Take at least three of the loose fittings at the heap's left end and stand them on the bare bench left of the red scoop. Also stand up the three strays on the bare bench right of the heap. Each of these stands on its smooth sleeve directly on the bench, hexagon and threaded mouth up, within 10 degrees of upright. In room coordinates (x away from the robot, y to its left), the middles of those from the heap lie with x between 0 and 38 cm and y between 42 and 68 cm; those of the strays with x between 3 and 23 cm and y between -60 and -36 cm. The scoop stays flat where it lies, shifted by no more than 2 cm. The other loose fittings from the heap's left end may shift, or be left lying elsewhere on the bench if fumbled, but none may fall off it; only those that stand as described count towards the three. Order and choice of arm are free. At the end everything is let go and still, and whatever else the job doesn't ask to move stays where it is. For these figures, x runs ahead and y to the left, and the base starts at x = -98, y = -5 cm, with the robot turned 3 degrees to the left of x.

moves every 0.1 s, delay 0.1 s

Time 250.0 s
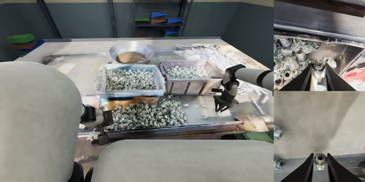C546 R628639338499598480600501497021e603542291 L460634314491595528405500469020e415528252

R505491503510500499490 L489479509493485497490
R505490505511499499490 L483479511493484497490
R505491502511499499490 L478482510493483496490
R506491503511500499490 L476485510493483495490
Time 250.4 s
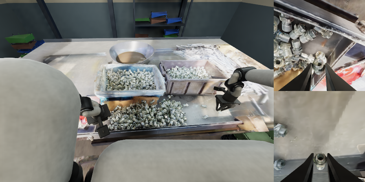C546 R628637339499600493600501498021e609537284 L455629315492599514414500449020e415525252

R506491504511500499490 L476486511494483495490
R505491506512500499490 L477487510494483495490
R504492506512500500490 L477487510494483494490
R505492505511500500490 L477488510495483493490
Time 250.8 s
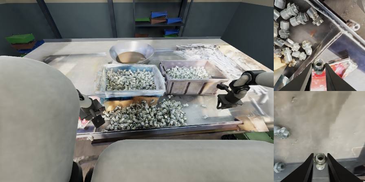C546 R629635342499599510600501499021e614533277 L446627316499600500429499430020e415523252

R505493504511500499490 L477488511495483493490
R504493505511500499490 L477490510495483492490
R503494506511500500490 L478490510496483492490
R504495506511500500490 L478492509497484491490
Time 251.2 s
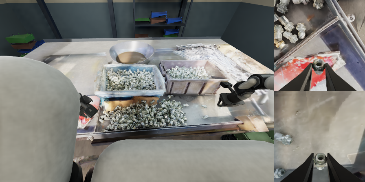C546 R630632345500596527600500500021e617530271 L437624318510599493448499414020e415522252

R504496504511500500490 L479493508497484490490
R504496505511500500490 L477493510498483491490
R504496505511500499490 L479492510498483491490
R504496505511500499490 L480493510499483490490
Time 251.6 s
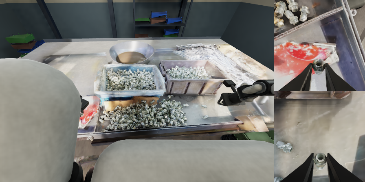C546 R631630348499591542600500501021e619529267 L428624320525596491471499404020e415523252

R503497505510500500490 L479493510499483490490
R504497505510500500490 L479494509500484490490
R503497506511500500490 L479494510501484489490
R502498505511499500490 L480495510501483489490
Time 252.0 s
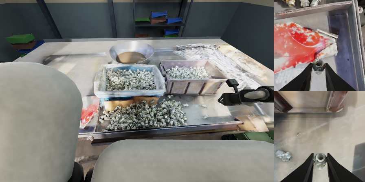C546 R632628351499583556600500500021e620529264 L418623321540592497495499400020e414525253

R502499505510499499490 L480496510501483489490
R502499505510499499490 L480496511503484490490
R501499507511499500490 L479495511504483490490
R502500506511499500490 L479496511504483490490
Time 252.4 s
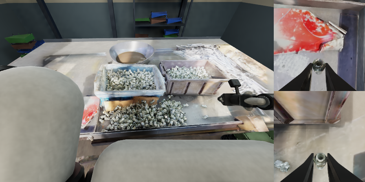C546 R633627355499572569600501500021e621530263 L410623323552585509519498402020e414529255

R502502505510499499490 L479496511504483490490
R502502505510499499490 L480497511505484490490
R502502506511498500490 L480498511506484490490
R500504506511498500490 L479499510507483491490
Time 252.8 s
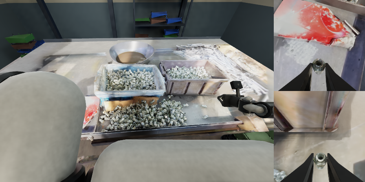C546 R634627357500561580600500500021e621534263 L401624325559576526543498410020e413534255

R497505507511498500490 L479499510507483491490
R494505506510498500490 L479500511508483491490
R495505504509497500490 L479500512509483492490
R496505503508498500490 L481503510509484492490
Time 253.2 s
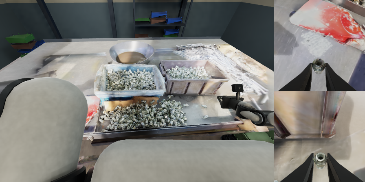C546 R635629359500548588600499500021e621540264 L392626327559566547563499423020e413540256

R497505503507498501490 L480504510509483492490
R495509502504498501490 L482505510509483493490
R495511502 L485506509510483494490
R495512502 L490506509510485495490
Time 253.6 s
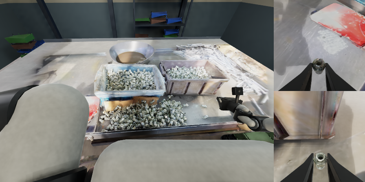C546 R635631359501541591600500499021e621545265 L385630329552554566579498439020e413548256

R494510503 L493506507508487496490
R494508503 L497507507505493498490
R494506502 L499508506503497500490
R495504502 L500506507
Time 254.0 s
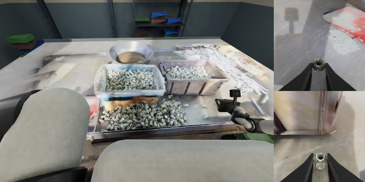C546 R635635359501541591600500499021e620548266 L382635330544547577587498451020e414553255

R495503503 L500504506
R495503503 L499501506
R495503503 L499500506
R495504502 L499500506
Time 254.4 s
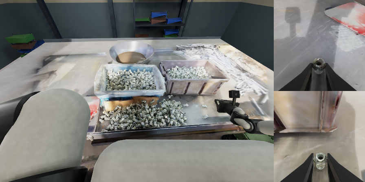C546 R635637359501541591600500499021e620550266 L382638330543547577588499452020e415558256

R495504502 L500502505
R495504503 L501504504
R494502503 L503503502
R494502501 L503502501
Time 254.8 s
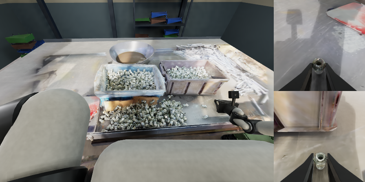C546 R636638359501540592600500499021e619551267 L381639332542545579588501452020e415560257

R494502500 L503501501
R494502501 L503501501
R495502501 L503501501
R495502500 L503501500
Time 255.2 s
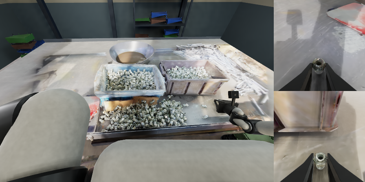C546 R635638360500540592600500500021e619551267 L381639332542545579588502452020e416561257

R496502499 L502501500
R498501500 L502501500
L502501500
hold
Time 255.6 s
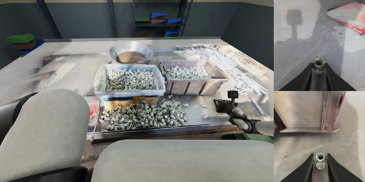C546 R634638360499540592600500501021e619551267 L381639332542545579588502452020e416561257

hold
hold
R499499499500499500536 L502500500500500499536
R499497499500499500536 L502498500500500499536
R501497499500500500531 L501498501500500499531
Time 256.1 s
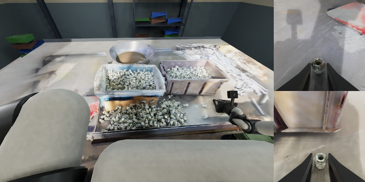C546 R634638360498540592600500502034e619552267 L382640331543545578588501452034e416561257

R504494502500501499512 L498492504501500501511
R504491501 L495487503
R504490499 L494483501
R504486498 L493475498
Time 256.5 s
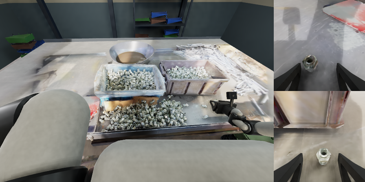C546 R632639359497541591600501503055e619551267 L384641330545546577587498451055e415560256

R509481498 L489468497
R510478497502502498500 L490468498500503503500
R510476497502502499500 L493470500498507505500
R509480497500500499500 L503472500495512507500
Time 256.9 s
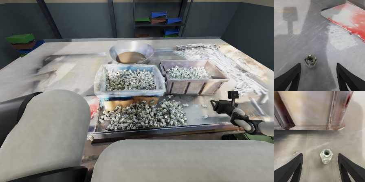C546 R632636357496542591600501504055e620548265 L383635327546548575586498449055e413552254

R509482499500497498500 L510475498492515508500
R507485499500494499500 L515475499492515509500
R504488498499492499500 L518474500494515509500
R504488498498491498500 L520478500494515510500
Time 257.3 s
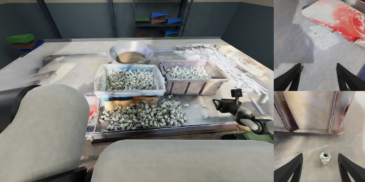C546 R631632356488543590599502513055e621544263 L391629324556563554571497429055e413540254

R505486499498490498500 L520480500494514511500
R505485498498489498481 L521481501495514511500
R504485497498489498481 L521481501496514511500
R502485498499489498489 L521483501497514511472
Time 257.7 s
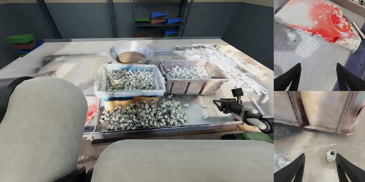C546 R629631354475546585596502527041e622541263 L400626322556575536556497417055e413531252

R502485498499489498500 L522484501497515511472
R501487498498489497500 L523485501497515511483
R501487498498489497500 L523486501498514512500
R500487499499489497500 L524488501498514512500
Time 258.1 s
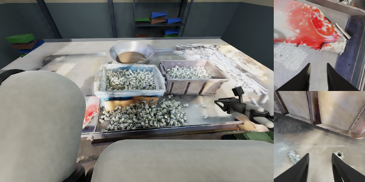C546 R627629352461550578590502544035e622539262 L410624321550585518537498407025e414524251

R501488498499489497500 L523488501499514512500
R500489498499489497500 L524488501500515512500
R499490499499489497500 L524490500500515512500
R498491500499489498500 L525491501500514512500
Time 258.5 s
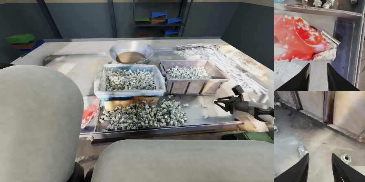C546 R624627349448553567580501560035e622538263 L422622320535593503514498401025e415520249

R497491500499489498500 L525492501500514512500
R494493500499489497500 L526493501501515512500
R493493501499489497500 L526493500502515512500
R494493502500489498500 L528495499502516511500
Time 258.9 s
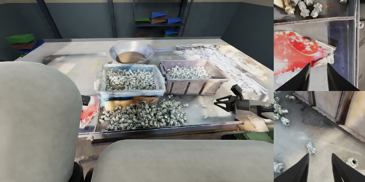C546 R621627347441557557570501571035e622538263 L430622319520598499496499400025e415518248

R495494502500488498500 L528496499502516511500
R495496501500488497500 L527498500503515511500
R495496502500488497500 L528499500504515511500
R495497503500488498500 L527501500504515511500
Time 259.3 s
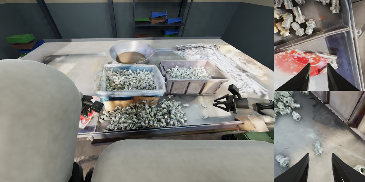C546 R619628346434560544557502582035e621540266 L441623318502600499474500403025e415520249

R496496505501489498500 L527503499504515511500
R496497505501490498500e500507504 L524506499505515510500
R498498504501492498500e500507503 L521509498505514509500
R501498501501496499500 L511505498502508506500
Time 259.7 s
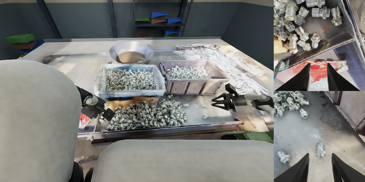C546 R617628347430562534544501590035e620543269 L451625319487599508454501411025e415525252

R498504500500497499500 L507505499502507504500
R499503503501497499500 L503507501503508505500
R499499505 L502505500502506504500
R499498505 L501506498
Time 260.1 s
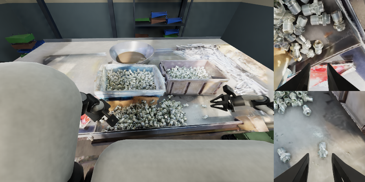C546 R616631346429563530539502592035e620546270 L454629319481597513444500417025e415530254

R500499504 L498505500e504496505
R501499504 L498506500e504496506
R500498505 L498501506
R501498506 L498497511503499500500
